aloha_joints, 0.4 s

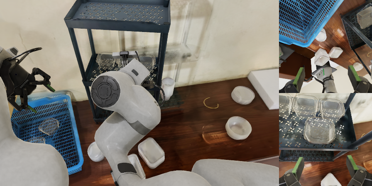R joints -16 -58 57 -151 12 139 41, 392 -77 375, 66 -28 -69, -23 -96 17, 90. L joints 52 -32 -37 -133 -37 89 -19, 382 257 359, -12 -40 -91, 77 -62 18, 91. Camera -117 -2 925, 64 -12 -76, -18 -98 0
[0.910, -0.558, -0.639, -2.321, -0.653, 1.550, -0.339, 1.00, -0.280, -1.020, 1.001, -2.632, 0.203, 2.426, 0.709, 0.99]

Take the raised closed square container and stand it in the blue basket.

[0.911, -0.567, -0.640, -2.325, -0.653, 1.551, -0.342, 1.00, -0.346, -0.979, 1.054, -2.576, 0.189, 2.429, 0.722, 1.00]
